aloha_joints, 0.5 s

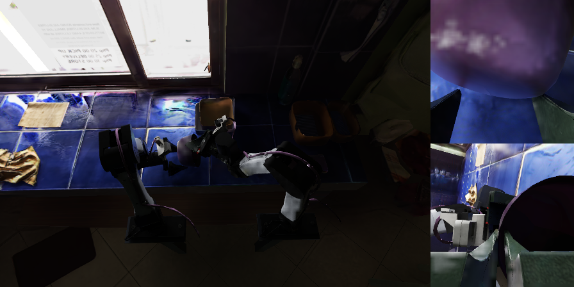R joints 47 101 40 48 -3 65, 293 124 136, 62 75 -22, 19 -42 -89, 6. L joints 16 116 46 -33 81 103, 286 165 23, 24 -96 -16, -97 -24 1, 85. Camera -175 18 983, 48 0 -88, -2 -100 -1
[0.285, 2.021, 0.795, -0.583, 1.407, 1.803, 0.98, 0.819, 1.761, 0.697, 0.839, -0.056, 1.135, 0.07]

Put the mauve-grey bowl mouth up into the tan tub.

[0.345, 1.705, 0.704, -0.535, 1.265, 1.513, 0.97, 0.818, 1.598, 0.791, 0.558, -0.053, 1.134, 0.00]
